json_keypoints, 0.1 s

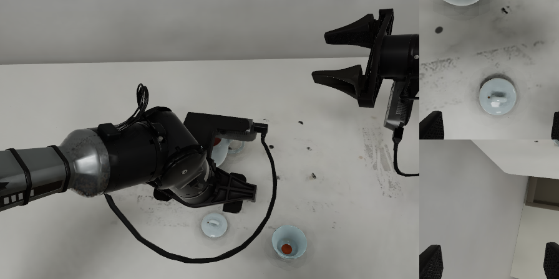R 443 -176 238, 41 83 -38, -91 36 -20, 71. L 276 15 115, 24 -16 -96, -25 -96 10, 75. Camera 9 5 636, 58 1 -81, -1 -100 -2
{"right": {"points": [393.5, -276.0, 283.3, 484.4, -193.0, 247.3, 401.7, -159.9, 229.2]}, "left": {"points": [246.3, 33.9, 230.2, 263.5, -31.4, 120.1, 287.5, 60.5, 110.8]}}

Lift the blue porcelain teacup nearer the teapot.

{"right": {"points": [386.3, -287.7, 289.1, 486.4, -211.1, 265.3, 408.8, -169.4, 245.2]}, "left": {"points": [220.8, -6.5, 215.1, 218.7, -75.8, 105.5, 276.7, 3.1, 98.5]}}
